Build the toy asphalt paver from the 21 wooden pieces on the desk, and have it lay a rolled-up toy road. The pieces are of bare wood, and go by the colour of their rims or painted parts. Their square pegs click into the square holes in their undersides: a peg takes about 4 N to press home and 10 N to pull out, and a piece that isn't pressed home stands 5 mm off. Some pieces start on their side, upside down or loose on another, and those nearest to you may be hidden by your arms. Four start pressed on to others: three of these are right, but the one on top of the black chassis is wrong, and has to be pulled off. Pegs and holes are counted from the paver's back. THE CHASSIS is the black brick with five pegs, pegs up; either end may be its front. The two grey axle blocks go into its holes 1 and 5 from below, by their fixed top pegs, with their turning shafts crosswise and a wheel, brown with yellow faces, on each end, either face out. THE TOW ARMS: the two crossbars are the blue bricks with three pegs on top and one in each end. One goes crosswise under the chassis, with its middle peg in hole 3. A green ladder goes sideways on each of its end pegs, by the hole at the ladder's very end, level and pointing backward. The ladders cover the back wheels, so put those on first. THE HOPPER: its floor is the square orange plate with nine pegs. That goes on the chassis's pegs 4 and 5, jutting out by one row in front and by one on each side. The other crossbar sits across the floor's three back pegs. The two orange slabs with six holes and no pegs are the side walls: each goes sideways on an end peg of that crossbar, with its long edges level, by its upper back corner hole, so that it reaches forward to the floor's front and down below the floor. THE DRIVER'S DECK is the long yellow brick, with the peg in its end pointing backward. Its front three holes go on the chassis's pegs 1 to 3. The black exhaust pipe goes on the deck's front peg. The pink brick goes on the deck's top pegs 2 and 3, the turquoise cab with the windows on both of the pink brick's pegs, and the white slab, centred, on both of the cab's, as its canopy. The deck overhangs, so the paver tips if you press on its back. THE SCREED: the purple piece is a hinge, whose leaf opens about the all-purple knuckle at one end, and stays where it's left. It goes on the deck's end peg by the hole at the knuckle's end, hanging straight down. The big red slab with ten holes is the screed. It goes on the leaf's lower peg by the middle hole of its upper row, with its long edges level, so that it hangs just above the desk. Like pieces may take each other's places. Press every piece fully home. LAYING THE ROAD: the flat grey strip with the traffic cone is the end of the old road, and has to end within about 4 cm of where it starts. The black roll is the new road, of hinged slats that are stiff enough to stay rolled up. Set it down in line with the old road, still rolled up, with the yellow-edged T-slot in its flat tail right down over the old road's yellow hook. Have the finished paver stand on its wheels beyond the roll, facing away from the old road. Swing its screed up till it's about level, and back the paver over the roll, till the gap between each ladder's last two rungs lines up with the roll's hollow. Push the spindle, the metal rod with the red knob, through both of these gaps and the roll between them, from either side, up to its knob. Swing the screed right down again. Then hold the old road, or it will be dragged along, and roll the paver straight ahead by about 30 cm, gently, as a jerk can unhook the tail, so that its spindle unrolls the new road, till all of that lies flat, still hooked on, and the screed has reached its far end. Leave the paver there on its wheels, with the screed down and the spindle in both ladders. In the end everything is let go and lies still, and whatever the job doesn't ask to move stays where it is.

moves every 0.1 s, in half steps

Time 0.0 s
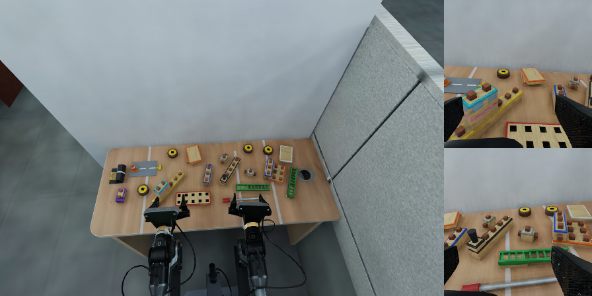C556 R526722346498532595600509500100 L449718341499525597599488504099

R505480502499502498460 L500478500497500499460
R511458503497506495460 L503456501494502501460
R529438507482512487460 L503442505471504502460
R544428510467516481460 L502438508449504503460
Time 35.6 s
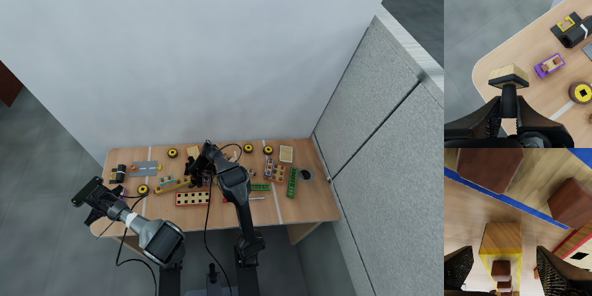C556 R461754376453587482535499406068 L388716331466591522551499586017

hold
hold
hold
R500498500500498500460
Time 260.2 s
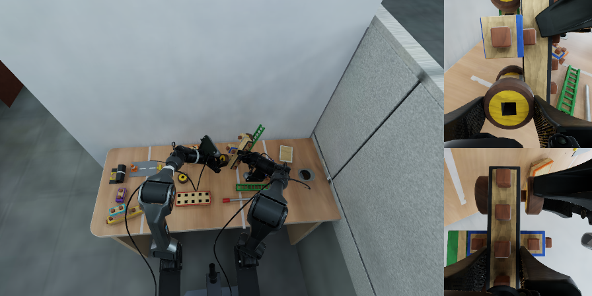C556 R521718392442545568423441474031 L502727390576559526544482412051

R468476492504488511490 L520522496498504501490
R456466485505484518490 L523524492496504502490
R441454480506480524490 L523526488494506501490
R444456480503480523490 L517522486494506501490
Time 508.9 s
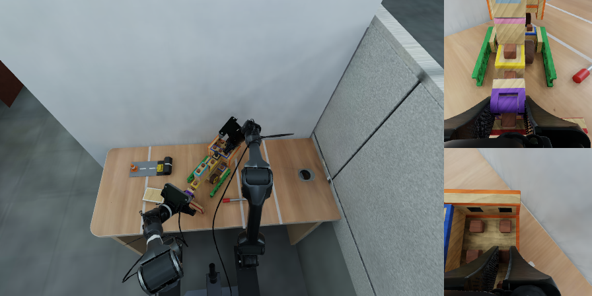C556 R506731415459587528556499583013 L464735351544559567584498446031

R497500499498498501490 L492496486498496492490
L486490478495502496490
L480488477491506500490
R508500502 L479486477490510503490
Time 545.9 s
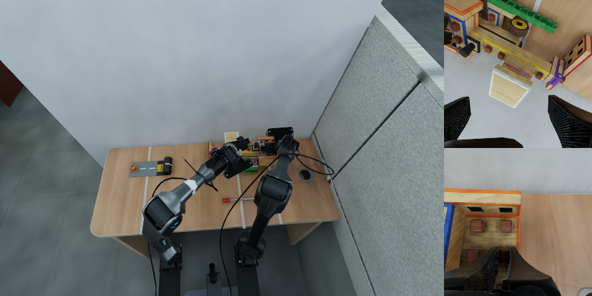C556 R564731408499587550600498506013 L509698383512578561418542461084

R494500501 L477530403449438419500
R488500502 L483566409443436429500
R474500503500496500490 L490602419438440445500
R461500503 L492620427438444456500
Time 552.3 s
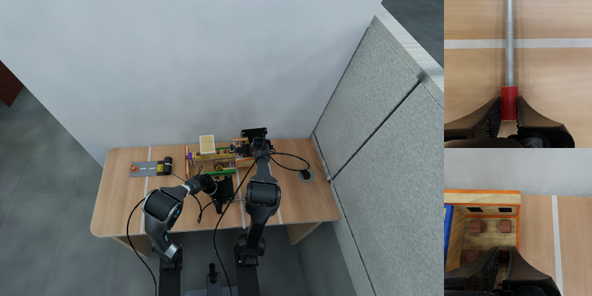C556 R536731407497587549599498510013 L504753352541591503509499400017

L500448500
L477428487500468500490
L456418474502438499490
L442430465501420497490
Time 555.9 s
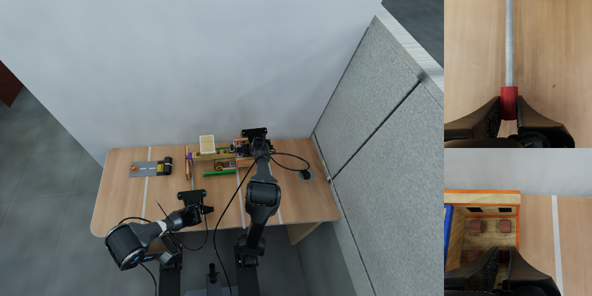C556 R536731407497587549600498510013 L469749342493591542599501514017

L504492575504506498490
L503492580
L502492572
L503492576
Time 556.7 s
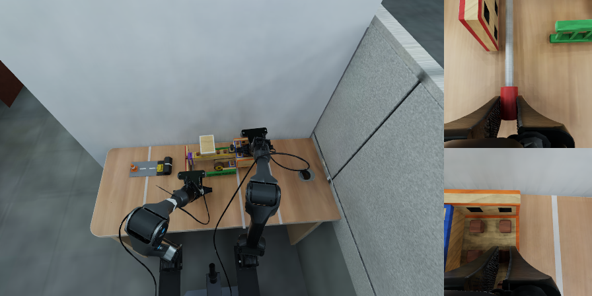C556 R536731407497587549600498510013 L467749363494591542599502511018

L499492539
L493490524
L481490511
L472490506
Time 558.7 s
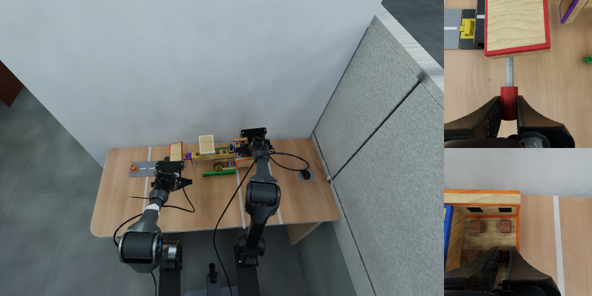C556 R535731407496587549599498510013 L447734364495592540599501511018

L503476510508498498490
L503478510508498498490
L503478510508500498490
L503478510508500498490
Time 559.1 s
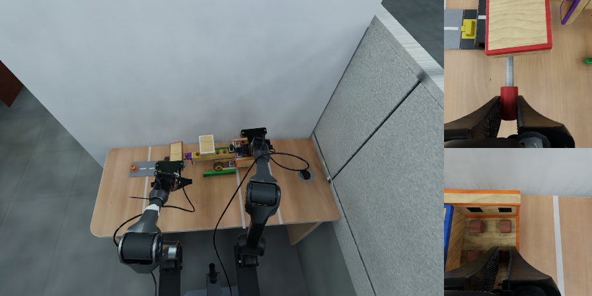C556 R535731407496587549600498510013 L447734364495591540599501511018

L503482510506500499490
L503486510
L502492508
L503494505
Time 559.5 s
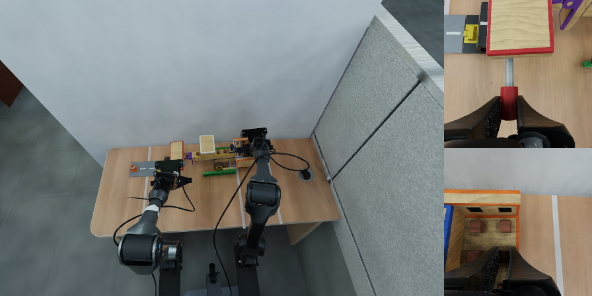C556 R535731407497587549600499509013 L447732365495591542599501511018

L502498504
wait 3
R493502499 L496498502
R490506499 L494498501
R478504498 L481500499
R469504497 L471500497
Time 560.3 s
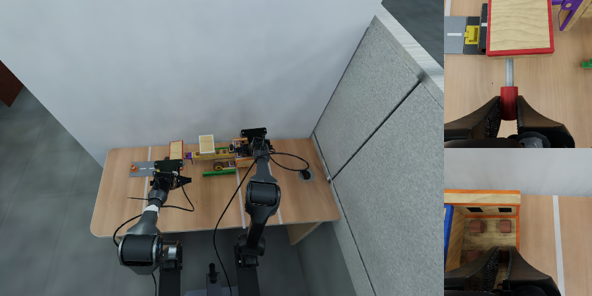C556 R534731407497587549600499510013 L446731365495591542599500511018

R454504495 L455500497
R445504491 L445502496
R435504490 L437502493
R430504488 L432502492
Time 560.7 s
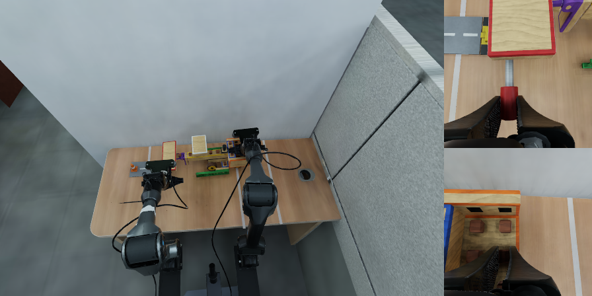C556 R527731407497587549599498510013 L439731364495590542599500511018

R427506487 L429502491
R428506485 L429504491
R428506485 L429506491
R430504484 L431508490
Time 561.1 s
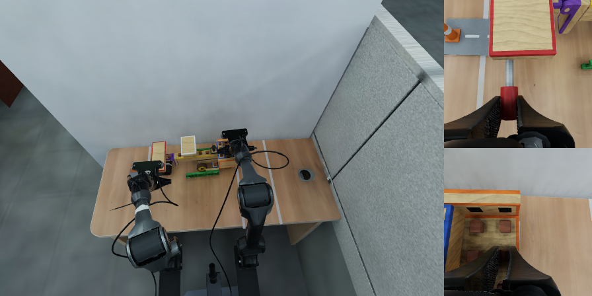C556 R513731406497587550599498510013 L425731363495590544599500511018

R430504484 L431508490
R430506484 L433508489
R428506485497500499490 L433508489
R433504486 L440508490496500497490
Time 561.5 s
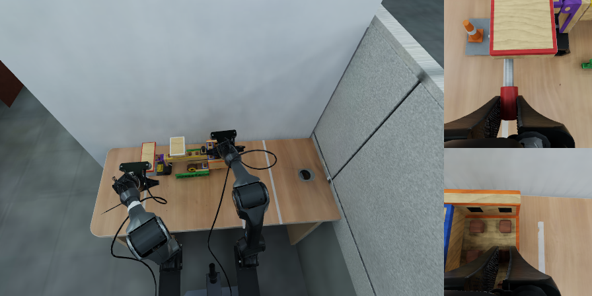C556 R501731405497586551599498510013 L413730362494590544599501511018

R455504488 L459508492
R464504488 L467508493
R468504488 L471508493497500495490
R471504488 L474510494497500495490
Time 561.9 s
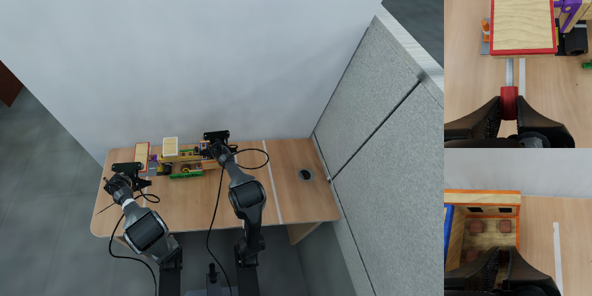C556 R494731404496586551599498510013 L406730361493590543599502511018

R475504488 L480510493499500494490
R481504490 L487510493499500494490
R485504490 L490508494498500492490
R485506490 L490508494496500493490
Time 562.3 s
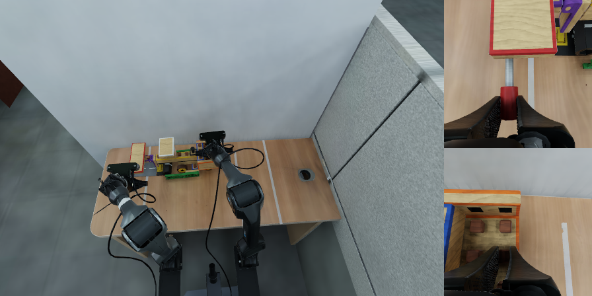C556 R490731404496586551599499510013 L402730361493590544599502511018

R485504490 L490508494496500493490
R488504491 L493510495499500494490
R490506490 L494510494499500494490
R495506491 L500510496499502494490
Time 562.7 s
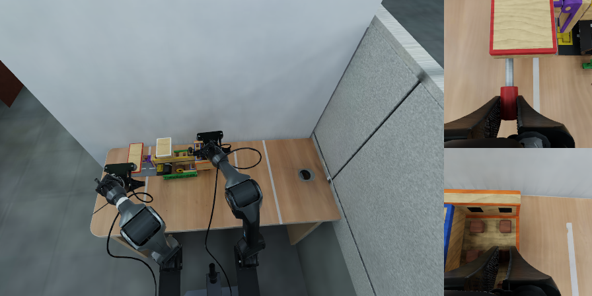C556 R488731403496586551599498510013 L400730361493590544599502512018

R500506491 L504508498499502494490
R502506492 L507510496496502493490
R504504491 L508510498496500493490
R504504491 L507508496498500492490
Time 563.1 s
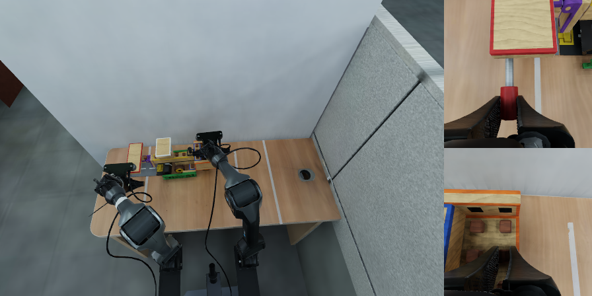C556 R487731403496586551599498510013 L399730361493590543599502511018

R505504493 L507510496499500494490
R503504494 L509510495497500495490
R503506494 L507508496
R503506494 L507506496
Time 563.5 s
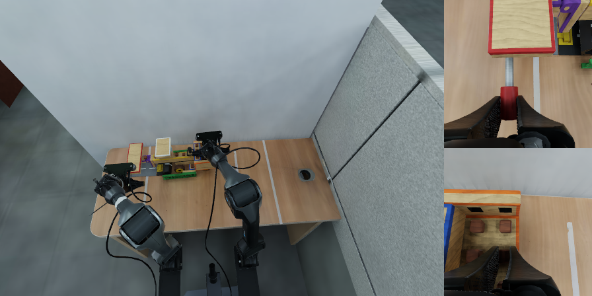C556 R487731403497586551599498510013 L399731361495590543599501511018

R503506494 L504506495
R503506494 L503504496
R504506495 L503504496
R504506495 L504504498
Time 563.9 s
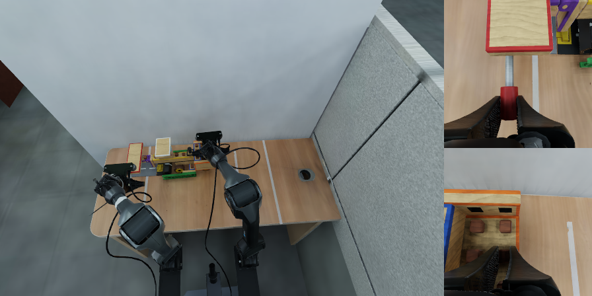C556 R487731403497586551600498510013 L400731360495590543599500511018

R504506495 L502504499
R503506496
R503504496
R503504496
R503504496
R501504497
R501504497
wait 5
L503514496
L505528493
L514528467
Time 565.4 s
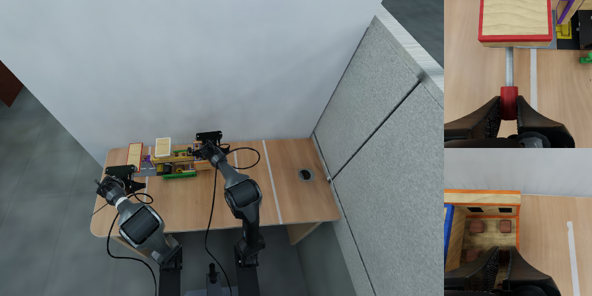C556 R487731403497586551600498509013 L401734359496591541599499512018

L523518446
L521506447
L522498445506502503490
L526498438506500503490
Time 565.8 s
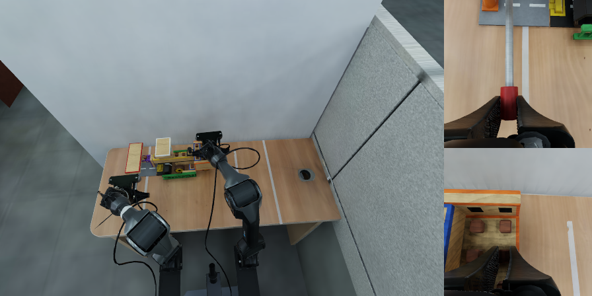C556 R487731403497586551600498509013 L405737350497591541599498511018

L523498446
L537502446
L546504446
L543504454
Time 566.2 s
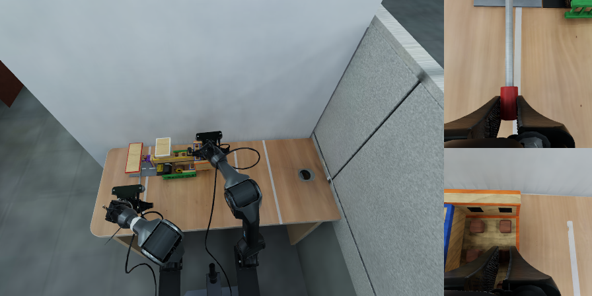C556 R487731403497586551600498509013 L410738341495590543599500512018

L553506460
L563508466
L560508472
L563510470
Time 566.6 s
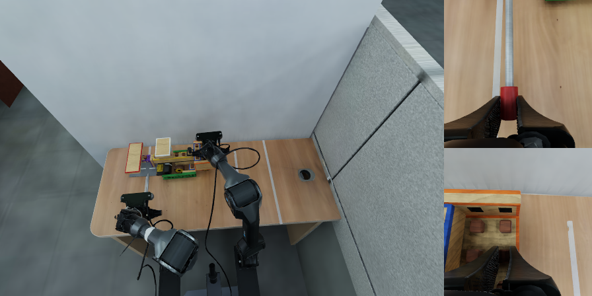C556 R487731403497586551600498509013 L420740333495590543599500512018

L567510468
L562510471
L557518478
L547520486
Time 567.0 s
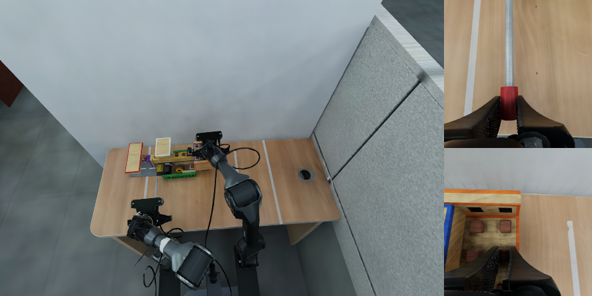C556 R487731403497586551600498509013 L430742329496590543599499511018

L540520490
L530516493
L520510496
L513510500
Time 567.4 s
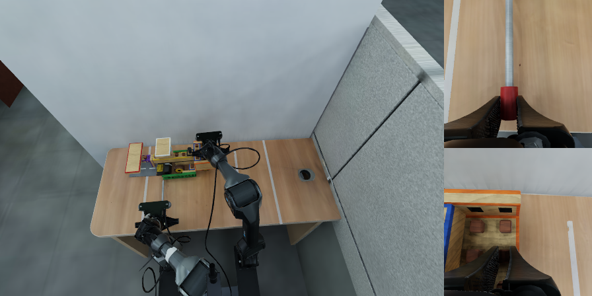C556 R487731403497586551600498509013 L436745328497590543599499511018

L507510505
L504510507
L502510508
L502510508
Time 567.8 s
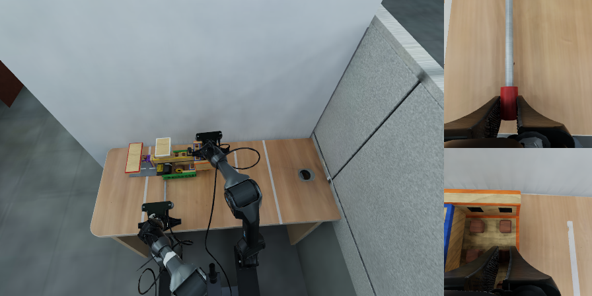C556 R487731403497586551600498510013 L438748328496590543599499511018

L502508508
L498504505
L496500505
L495498503
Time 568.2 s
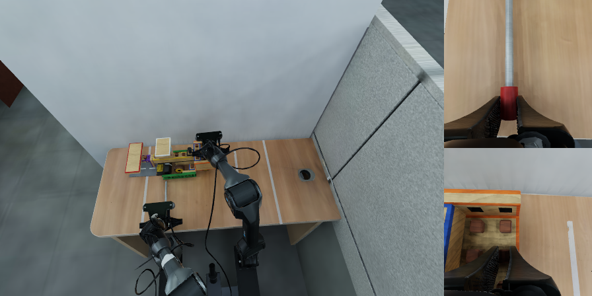C556 R487731403497586551600498510013 L439749328496590544599499511018

L496498505
L496498505
L495498503
hold
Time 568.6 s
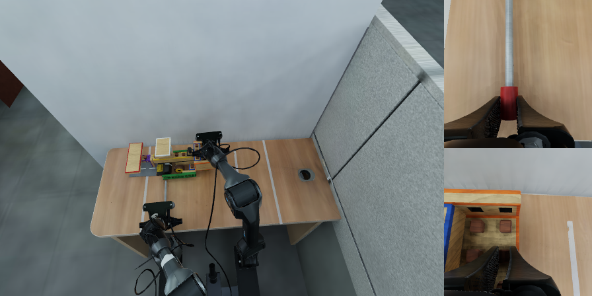C556 R487731403497586551600498510013 L438748329495590544599500511018

hold
hold
hold
L499504503
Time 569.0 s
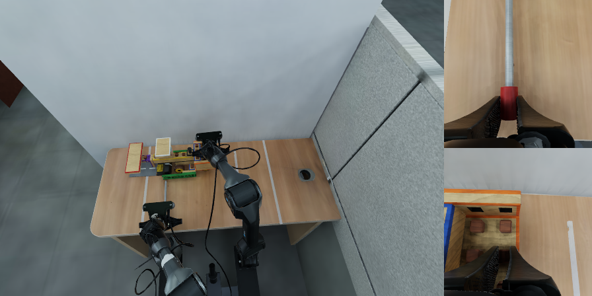C556 R487731403497586551600498510013 L438748329495590544599500511018

L497508504500502500490
L497510504
L498510505
L501506511
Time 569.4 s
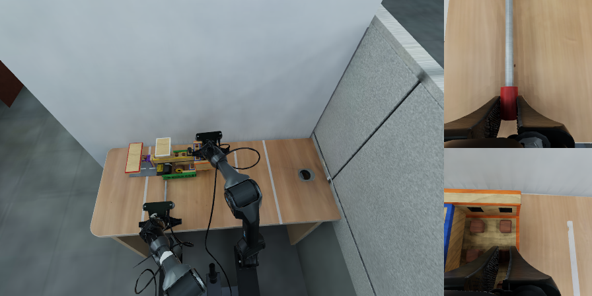C556 R487731403497586551600498510013 L437750329495590544600501510018

L501504515
L501502515
L499500514
L498498517
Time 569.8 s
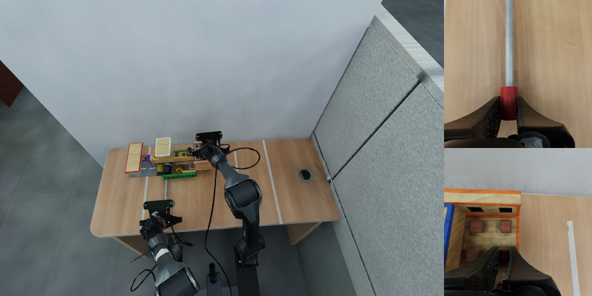C556 R487731403497586551600498510013 L438751331496590544599500510018

L497496515
L496494518
L494492522
L495492521
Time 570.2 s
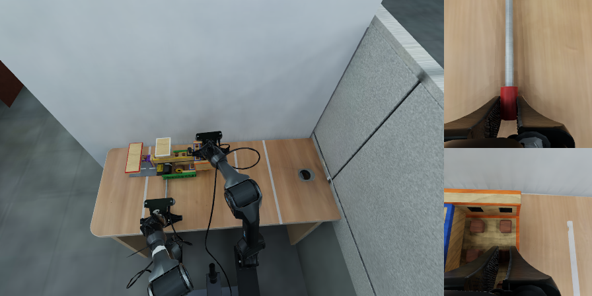C556 R487731403497586551600498510013 L438751333496590543599500510018

L494492522
L496492522
L495492521
L497494520
